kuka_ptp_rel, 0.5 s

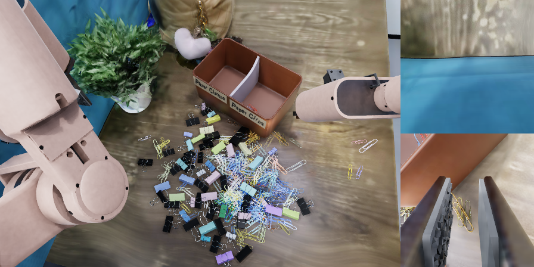R joints -30 97 43 -59 40 76 30, 566 30 103, 33 38 -87, 32 -91 -27, 13. L joints -143 -102 -116 98 -137 138 133, 423 412 211, 0 -1 -100, -100 1 0, 82. Camera 267 121 592, 40 18 -90, 21 -97 -11

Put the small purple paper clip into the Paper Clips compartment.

R: PTP_REL {A1 6.06, A2 1.39, A3 -6.92, A4 20.56, A5 5.42, A6 13.18, A7 20.93}
R: GRIP(12.0)
